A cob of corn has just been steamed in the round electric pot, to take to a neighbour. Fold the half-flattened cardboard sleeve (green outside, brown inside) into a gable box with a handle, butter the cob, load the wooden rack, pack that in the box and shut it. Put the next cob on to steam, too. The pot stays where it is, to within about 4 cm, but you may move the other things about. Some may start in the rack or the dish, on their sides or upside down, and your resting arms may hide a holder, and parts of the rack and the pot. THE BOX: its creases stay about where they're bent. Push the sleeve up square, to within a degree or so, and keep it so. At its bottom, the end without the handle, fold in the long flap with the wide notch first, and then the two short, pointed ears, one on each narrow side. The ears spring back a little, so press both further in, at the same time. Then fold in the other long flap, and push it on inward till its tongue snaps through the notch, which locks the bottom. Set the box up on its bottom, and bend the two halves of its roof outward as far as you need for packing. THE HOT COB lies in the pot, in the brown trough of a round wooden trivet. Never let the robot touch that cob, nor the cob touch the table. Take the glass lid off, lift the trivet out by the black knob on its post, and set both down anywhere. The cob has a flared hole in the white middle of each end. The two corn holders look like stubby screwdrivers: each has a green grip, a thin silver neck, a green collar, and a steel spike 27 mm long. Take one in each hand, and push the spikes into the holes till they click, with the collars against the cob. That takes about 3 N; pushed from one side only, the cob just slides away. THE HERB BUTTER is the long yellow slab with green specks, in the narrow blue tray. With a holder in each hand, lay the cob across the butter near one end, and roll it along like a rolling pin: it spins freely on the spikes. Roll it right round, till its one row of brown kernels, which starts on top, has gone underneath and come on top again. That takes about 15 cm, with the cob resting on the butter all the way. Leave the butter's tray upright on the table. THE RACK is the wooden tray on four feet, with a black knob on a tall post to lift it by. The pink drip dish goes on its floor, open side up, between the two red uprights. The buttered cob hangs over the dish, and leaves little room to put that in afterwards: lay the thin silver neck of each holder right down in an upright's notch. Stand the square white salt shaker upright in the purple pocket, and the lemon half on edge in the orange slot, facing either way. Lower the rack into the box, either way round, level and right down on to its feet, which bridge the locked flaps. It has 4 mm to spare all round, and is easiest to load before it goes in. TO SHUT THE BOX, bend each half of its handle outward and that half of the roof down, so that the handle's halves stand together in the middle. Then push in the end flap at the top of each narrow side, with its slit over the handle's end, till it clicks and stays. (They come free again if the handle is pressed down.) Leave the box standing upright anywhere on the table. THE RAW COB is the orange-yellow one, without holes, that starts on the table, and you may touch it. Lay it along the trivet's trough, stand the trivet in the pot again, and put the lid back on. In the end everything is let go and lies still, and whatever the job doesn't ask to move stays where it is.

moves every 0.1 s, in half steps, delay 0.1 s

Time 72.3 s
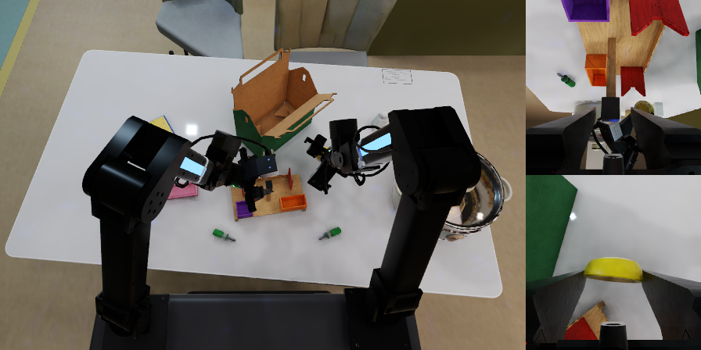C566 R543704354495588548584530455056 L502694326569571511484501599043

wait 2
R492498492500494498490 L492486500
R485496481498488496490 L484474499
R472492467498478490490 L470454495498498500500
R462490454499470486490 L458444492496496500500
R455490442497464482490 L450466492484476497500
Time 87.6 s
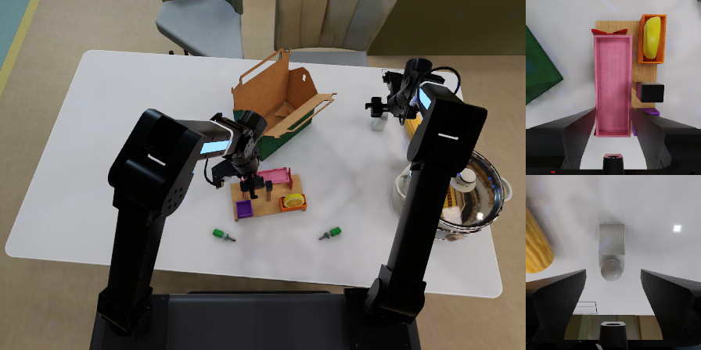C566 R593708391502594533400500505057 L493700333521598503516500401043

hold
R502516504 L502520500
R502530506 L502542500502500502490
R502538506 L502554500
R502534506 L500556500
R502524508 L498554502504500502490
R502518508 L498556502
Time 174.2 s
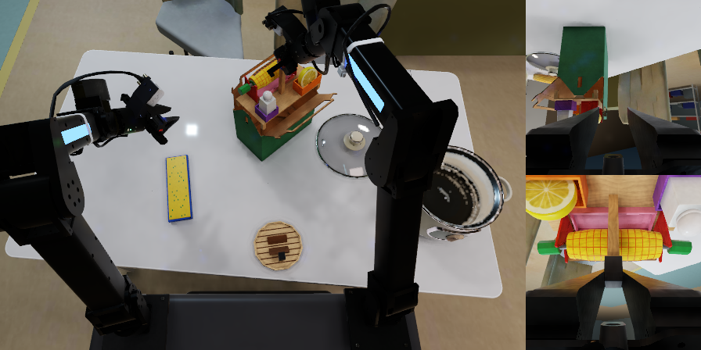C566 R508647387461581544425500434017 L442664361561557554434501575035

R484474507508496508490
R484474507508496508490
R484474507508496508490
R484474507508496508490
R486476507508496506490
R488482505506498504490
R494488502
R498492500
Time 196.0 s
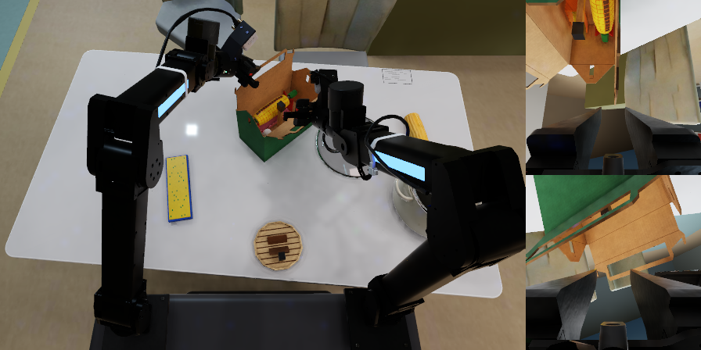C566 R522659364470555578406467488034 L492656394562558553434501575029

R524516467502566532500 L498504506
R526516467502566532500 L500506504
R528518465502566534500 L500506504
R528518463502568534494 L498506504
R530520461502568532494 L498506504
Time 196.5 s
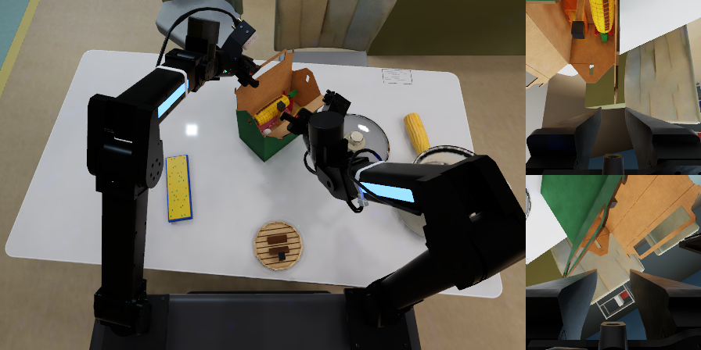C566 R523659357494545589424441525031 L492656394562558553434501575029

R530520463501562528500 L498508504
R532522463499556522500 L498506504
R530522467497546516500 L498506504
R527524471496538510500 L498506504
R523520477496526502500 L498508504
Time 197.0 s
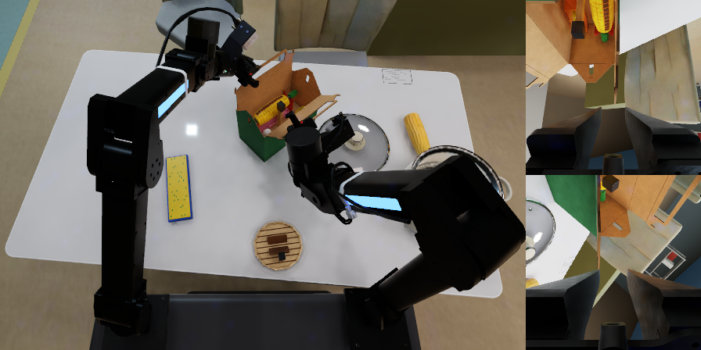C566 R525660352515543589453424545028 L492656394562558553434501575029

R521518481496520498500 L498506504
R521518485494514494500 L498506504
R521518487492510492500 L498504504
R519516487492508490500 L500504502
R519516487493506488500 L500504502
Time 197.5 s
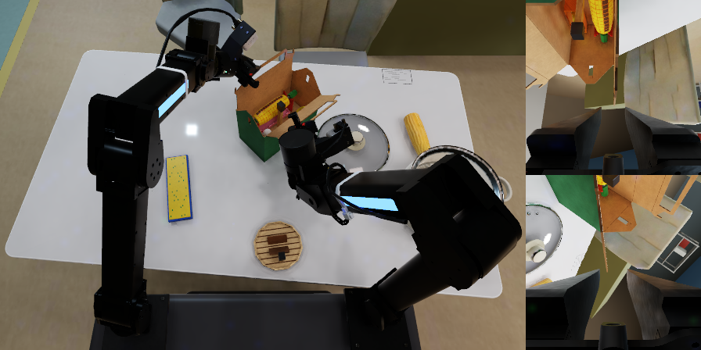C566 R526660351519544588459422547028 L492657394562558553434501575029

R519514489495506488500 L500502504
R519514489495506488500 L498502504
R519514489495506488500 L498504502
R519516487493506488500 L498504502
R519516487493506488500 L500504502
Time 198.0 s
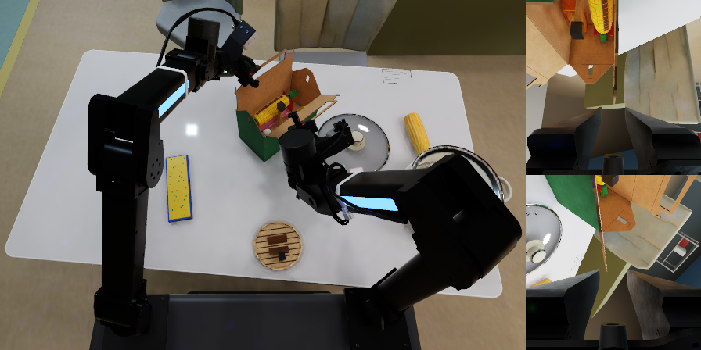C566 R525660351519543588459422547028 L492657394561558554434501575029

R519518487493506488500 L500504502
R519518487493506488500 L498504502
R519516487493506488500 L498504502
R519516487493506488500 L498504502
R519518487493506488500 L498504502
R519516487493506488500 L498504502
R519516487493506488500 L500504502
R519516487493506488500
R519516487493506488500
R519516487493506488500
R514514491494504492500
R508510494496502494500
R504506496
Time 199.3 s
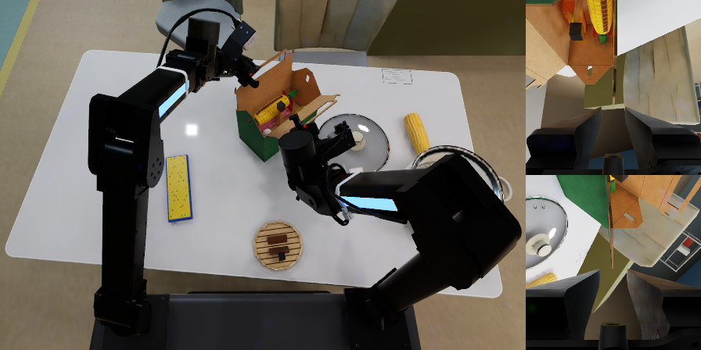C566 R527662350522545587457425550028 L492657394561558554434501575029

R504504496
R504504498
R504504498
R504504498 L500512500
R504504498 L500526500
R504504498 L500538500500502502500
R504502498 L498542500
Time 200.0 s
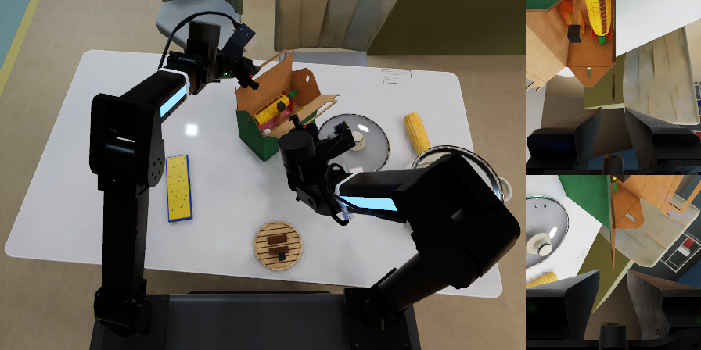C566 R527662349522545587456425550028 L492661395561558554434501575029

L500524498498502498500
L500508498494502494500
L502500496496502494471
L504500496496502498471
L502500496498500500485
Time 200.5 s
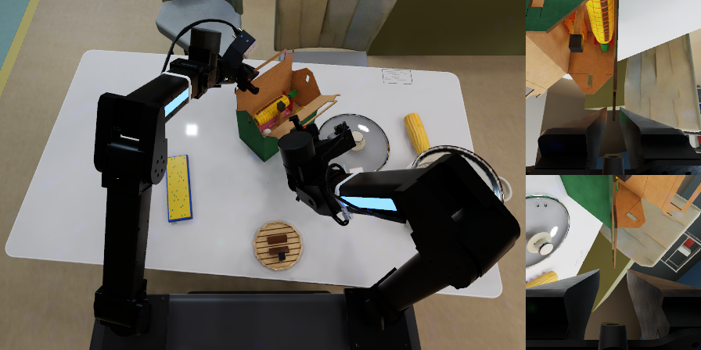C566 R528662349523545586456426550028 L492664395562558552434503575003

L502500496
hold
hold
L511506484492500494498
L524514469485500487498
L530524461479502481498
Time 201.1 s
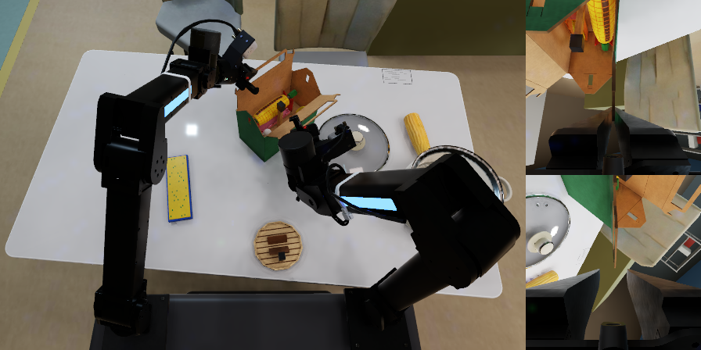C566 R528662349523545586456426550028 L493664393564557551434507575003

L532534461475502481498
L528542467483502487498
L526546469490502494498
L519546477
L513544483
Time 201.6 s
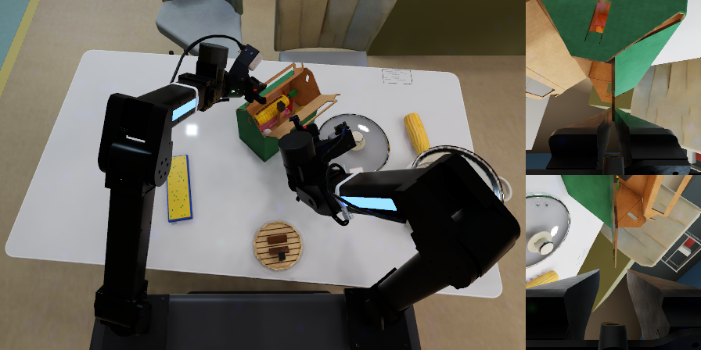C566 R528662349523545586456426550028 L499671387570556545435521573003

L507538488
L504534492
L502532494
L500532496
L500522496
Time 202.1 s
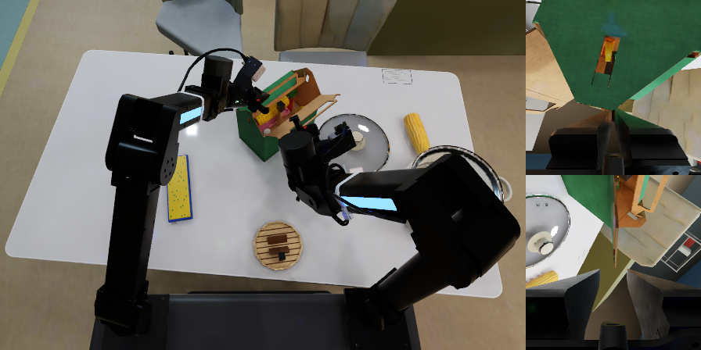C566 R528662349523545586456426550028 L501678385570556545436522573003

L498514498
L498508498
L498508498
L498508496
L498508498
L498506498
L498506498
L498506498
L498506498
L500506498
L500504498
L500504498
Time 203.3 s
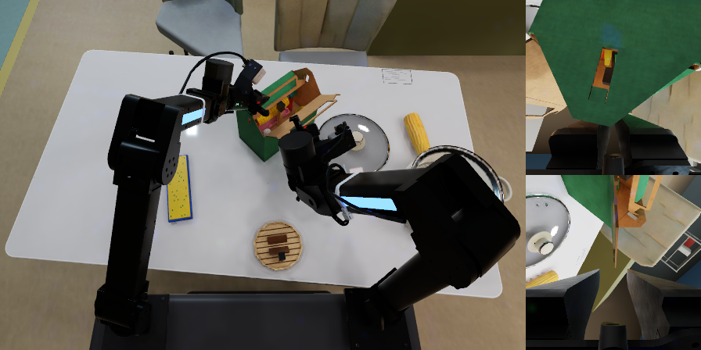C566 R528662349523545586456426550028 L501679385570556545436521573003

L498504498
L498504498
L498504498
L500504498
L500504498
L498504498
L500504498
L498504498
L498504498
hold
L500504498
hold
R492508508 L498502498500500502514
R485518515 L500502498500500502510
R481520521 L498494498498500500506
R479518523 L500482502
R479516523 L498466504
R479516521 L498448506
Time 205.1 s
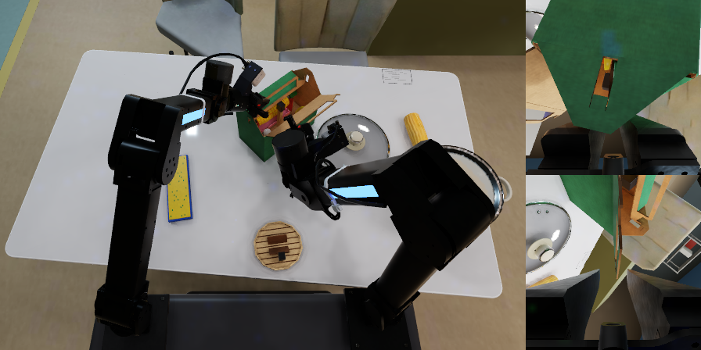C566 R525668353524546586455427551028 L500680384568559543435522573012

R479518519 L474438497504504498500
R479518519 L451440486504506498500
R485510513494500496500 L424458464502508500500
R494502506487500487500 L410474450500510502500
R498500500488500489472 L409482438502510504500
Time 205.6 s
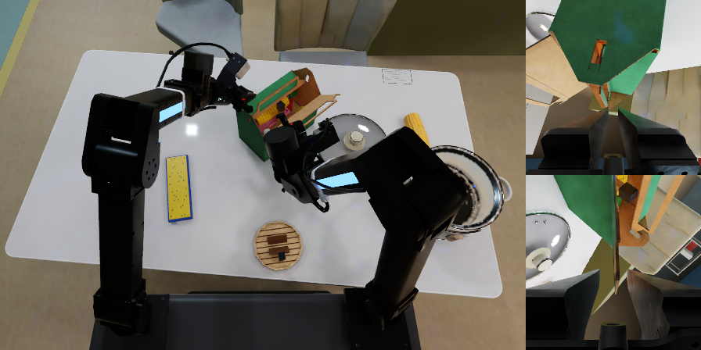C566 R522671357525548584453430554028 L486671379569559542436521574012

R498504496492500494472 L413484432506508506500
R488490509490500492486 L419490428508504508495
R477478521483500487500 L423494426510504510495
R473480525473498479500 L425498426514502511491
R477488519467500472500 L425500426516502511495
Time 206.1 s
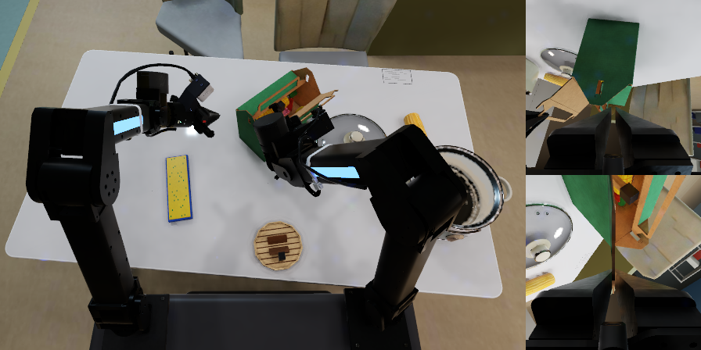C566 R519667361530554579447441561003 L464672361563565543436513575000

R479494517465500470498 L433498437516500509500
R481498515463500470498 L443496445514500509500
R479500517463500470498 L456492458514502505500
R477502517463500470498 L468490466512502505500
R475508521473500479498 L481488479508502500500
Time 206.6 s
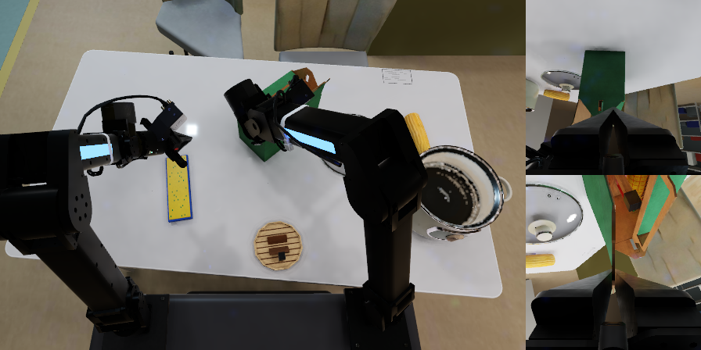C566 R513664367544564563437472572003 L450674348557566548433503574000

R473512523485500487498 L490488490508502500500
R471520527492500496498 L500488496506502498500
R469526529 L504488500
R471534527 L504486502
R473540525 L504486502
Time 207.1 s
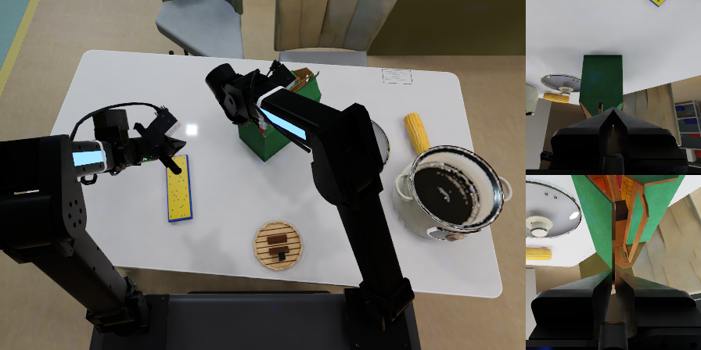C566 R506667375547565560435479574003 L448674346556566550433501574000

R477548519 L506486502
R481552515 L506488502
R488550509 L506488502
R490548506 L506486502
R494542502 L506488502
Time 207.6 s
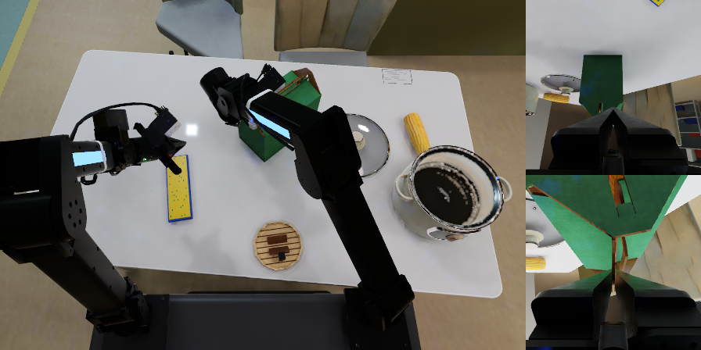C566 R502675379547565560436479574003 L448674346556566550433501574000

R496540498 L506488502
R498528498 L504486502
R498520496 L504488502
R498516496 L506488500
R498514496 L506488500
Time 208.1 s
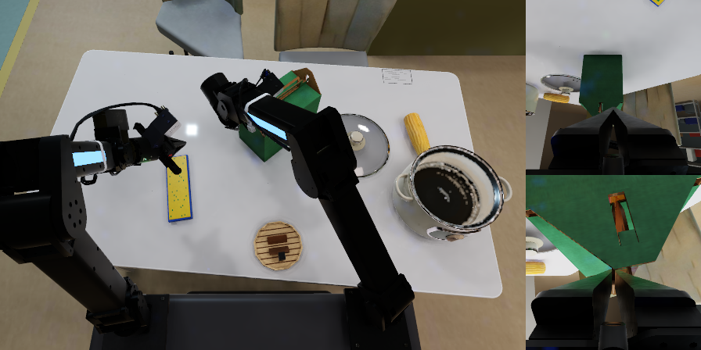C566 R502679379547565560436479574003 L448674346556566550433501574000

R498514496 L506488502
R498514496 L506486502
R498514496 L504486502
R498512496 L504486502
R498508496 L506486502
R498508496 L506486502
R498508498 L506488502
R498506498 L506488502
R498506498 L506488502
R498506498 L506486502
R498506498 L504486502
R498506498 L504488502
R498506498 L506488502
R498506498 L506488502
R498506498 L506486502
R498506498 L506488502
R498506498 L506488502
R498506498 L506486502
R498506498 L504488502
R498506498 L504488502
R498506498 L506488502
R498506498498500500514 L506488502
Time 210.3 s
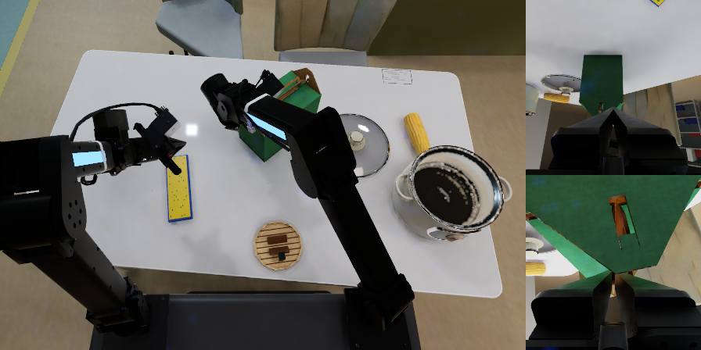C566 R502679379547565559436479574003 L448674346556566550433501574000

R498506498498500500510 L504486502
R500502500500500500507 L504486502
R500490504 L506488502
R502486506 L506488502
R502484506 L506488502
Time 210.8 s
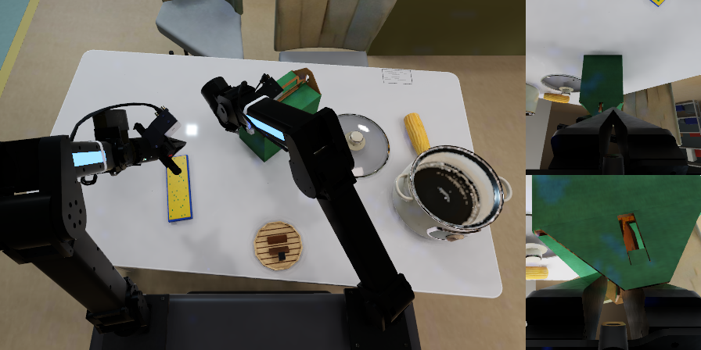C566 R502682378547567557436482574012 L448674346556566550433501574000

R504476506 L506488502
R506468504 L506486502
R508454502 L520488509
R510440504504498498500 L533488518
R519436523496486498500 L555486533
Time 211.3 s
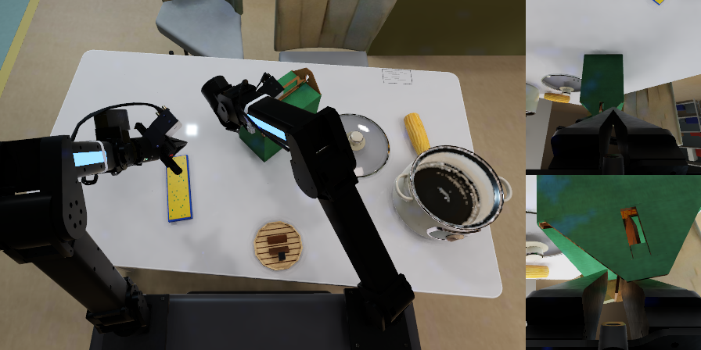C566 R502679377546568557435482574012 L450674347557566549434500575000

R528440541486472499500 L568488543
R543456564478456499500 L588488554
R546466576476444499500 L595488561
R542472580482434501500 L601488563
R540472578488428501500 L599490561
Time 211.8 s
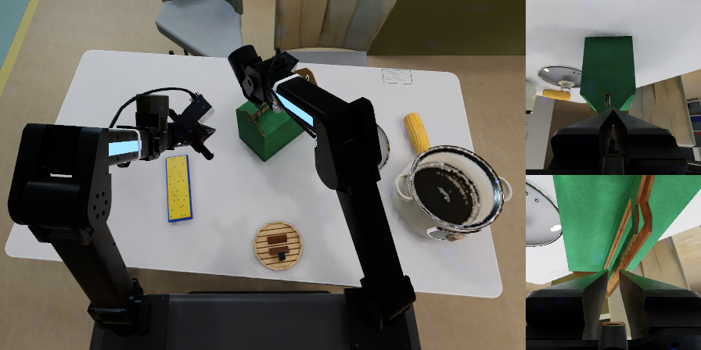C566 R511675389525580554414493551012 L470674358557566549435499576000

R540470576500426504500 L574500546
R541472574506426506500 L549508532
R539470570516426509494 L525512519
R537470564524428509494 L515508517
R537474556536432510492 L514500511
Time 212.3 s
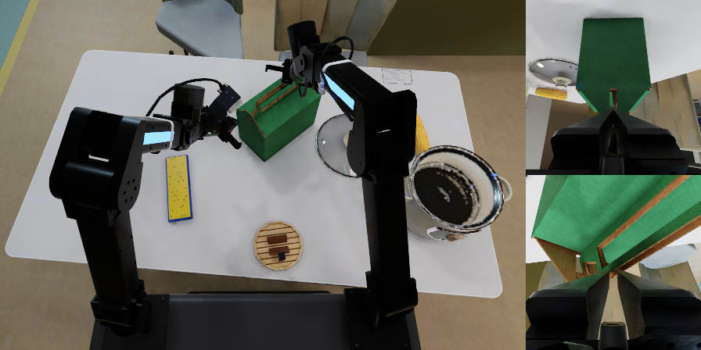C566 R520675401485582555401483498004 L481679365556567549434500575000

R547474556546438508500 L512496511
R550472552556444507500 L508492508
R542474542562448505500 L506490506
R532474534568452505500 L506488506
R531472531572454505500 L506488504
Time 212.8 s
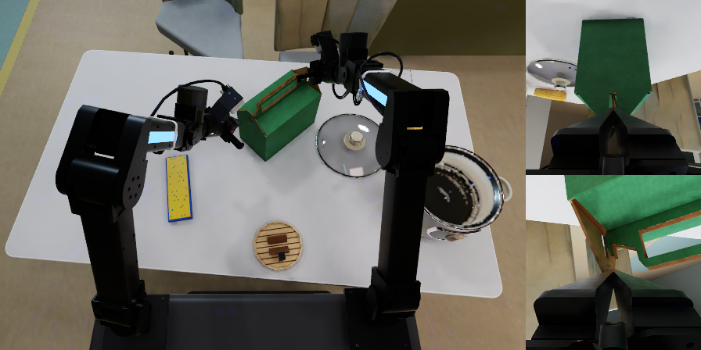C566 R530676408452558566414483452000 L482680365556566550434500575000

R527480525560468503500 L506488504
R521488521546480500500 L506488504
R511490517530488497500 L506488504
R509494514522494497500 L506488504
R509490512516498497500 L504490504
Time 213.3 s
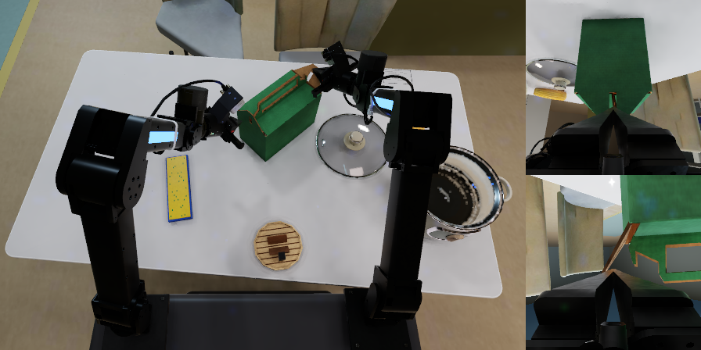C566 R534680410438539568425495434000 L482679365556566550434500575000

R509486514514500497500 L504492504
R509482512512500497500 L502492502
R509480512510502496500 L502494502
R509478512510502496500 L502496500
R509478512510504496500 L502496500
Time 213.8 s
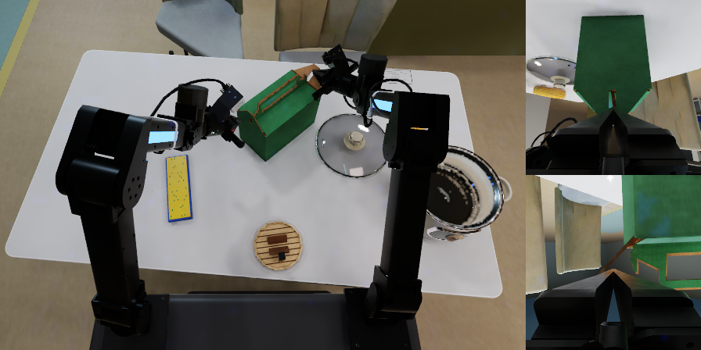C566 R534681410437537568426496433000 L482679366556566550433500575000

R509478512510504496500 L502496500
R509478512510502496500 L502496500
R509478512508502496500 L502496500
R509478512508502496500 L502496500
R509478512508504496500
R509478512508504496500
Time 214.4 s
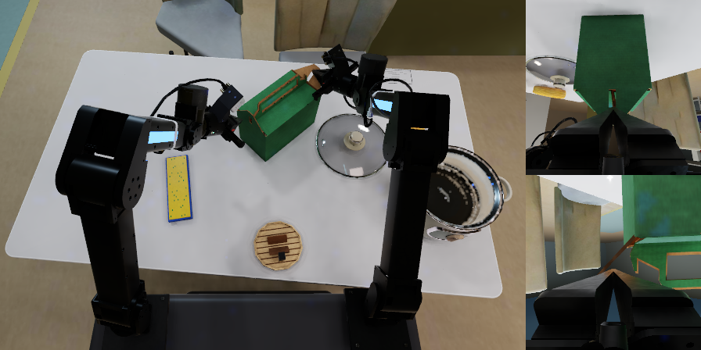C566 R534681410437537568426496433000 L482678366556565550433500575000

R509480512510504496500
R509480512510504496500
R509478512510504496500
R509480512508504496500
R509480512508504496500
R509480512508504496500
R509480512508504496500
R509480512508504496500
R509480512508504496500
R507480512508502496500
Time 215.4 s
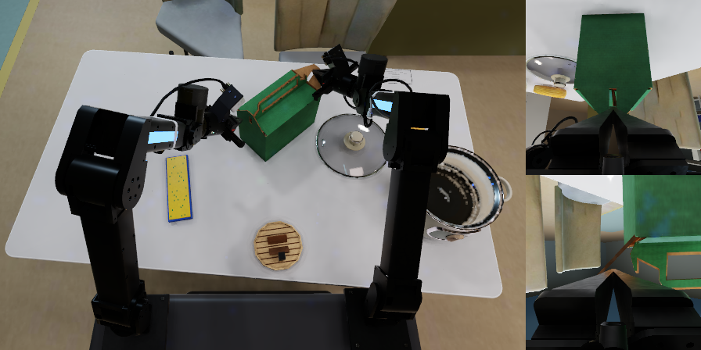C566 R534680410437537569425497434000 L483678366557565550434500575000

R506482508506502498500
R506486506
R504492504
R504494502
R504494502
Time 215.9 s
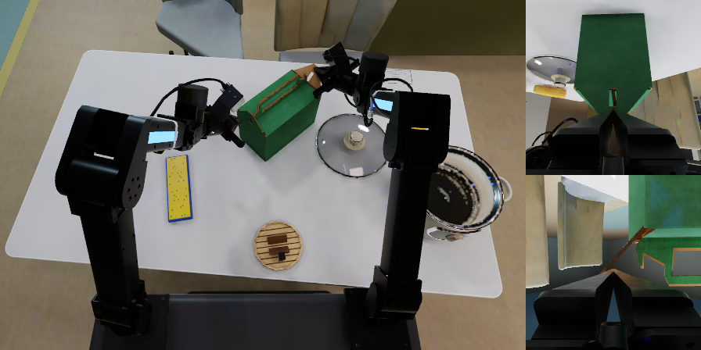C566 R535679411438536570425499434000 L483678366557565550434500575000

R512488493
R521484483
R527480477
R527480475
R529480479
R529480485
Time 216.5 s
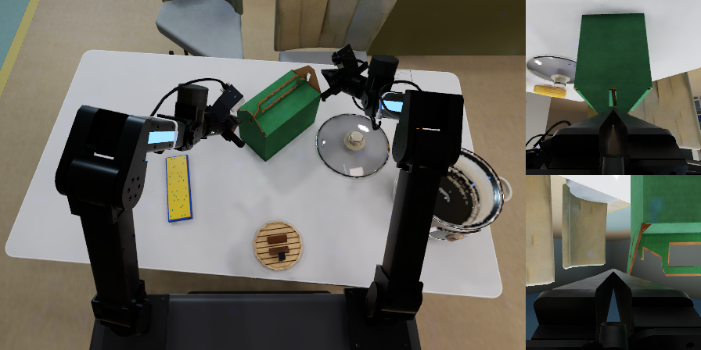C566 R541676407439536571424499435000 L483678366557565550434500575000

R516484491
R502492494
R494496496
R494496496
R494496496
R494496498
R494496498
R494496498
R494496498
R494496498
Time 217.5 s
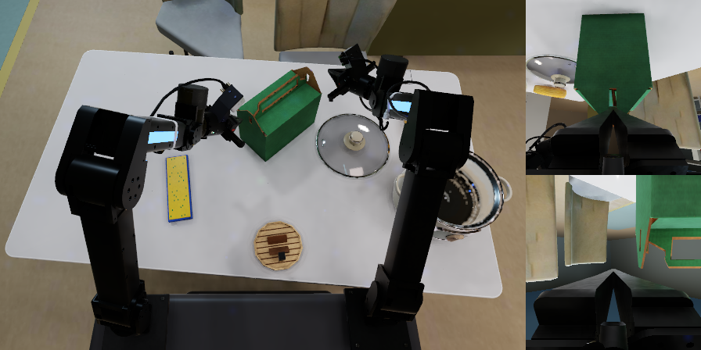C566 R544675406439535571424500435000 L483678366557565550434500575000

R494496498
R496496498
R498496500
R498496500
hold
R498496500
R498496500
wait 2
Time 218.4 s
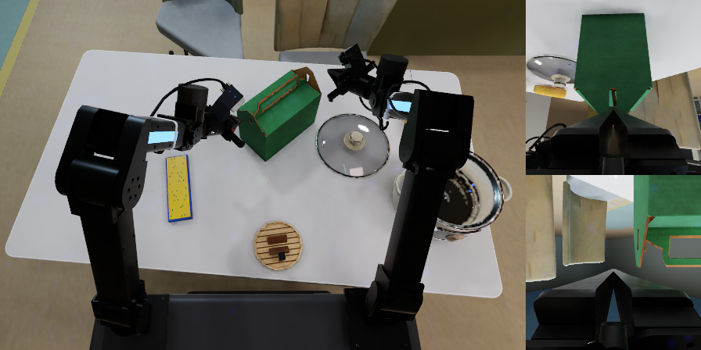C566 R543675406439535571424499435000 L483678366557565550434500575000

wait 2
L502478504502500498514
L506458508504498494509
L517456521504498494513
L529466531502498496507
L538486538498498500511
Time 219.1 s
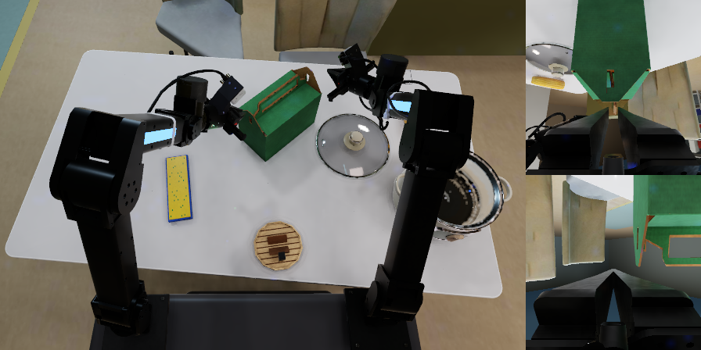C566 R543674406439535571424499435000 L486670370559561553433499575015

L540502542496498502507
L536514540496496502508
L532518538496496502505
L528524533
L527526531
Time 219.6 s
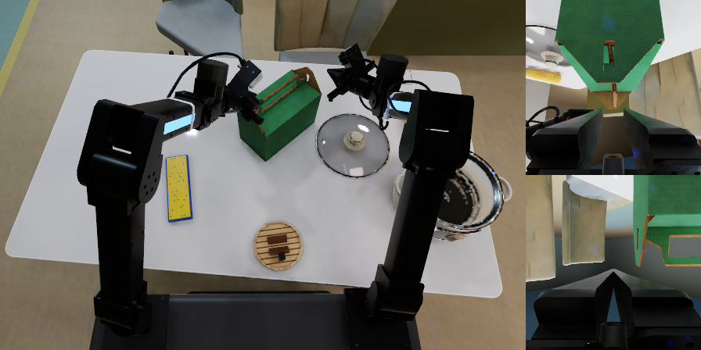C566 R543674406439535571424499435000 L496670379559561553433500574025

L521532523
L513534517
L505534512
L503532512
L500520508
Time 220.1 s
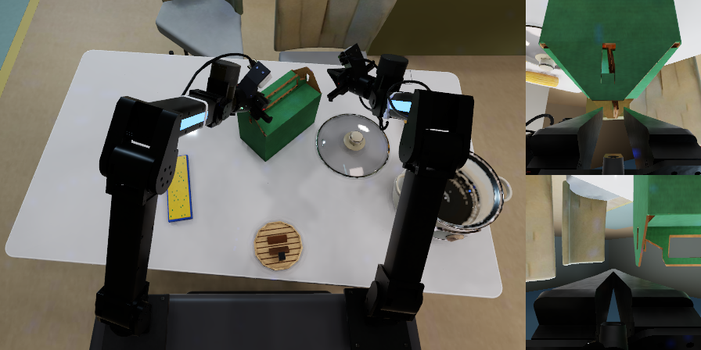C566 R543674406439535571424499435000 L500677382559562552433501574025

L500510506
L498504506
L498506504
L496506504
L496506504
L496506504
L496508504
L496508504
L498506502
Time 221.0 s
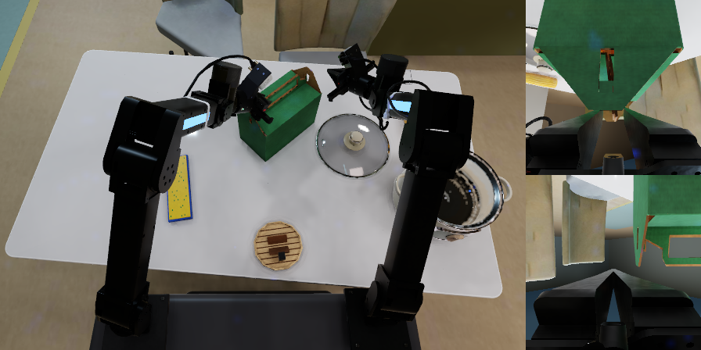C566 R543674406439535571424499435000 L500678383558562552433501574025

L498504502
L498504502
L498504502
L498504502
L498504502
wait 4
L504500494
L511500488
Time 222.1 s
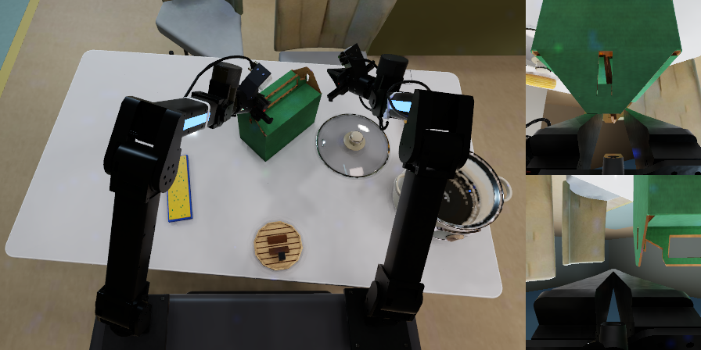C566 R543674406439535571424499435000 L500678383558562553432500574025

L515502483
L517496485
L515492487
L517494485
L513494489
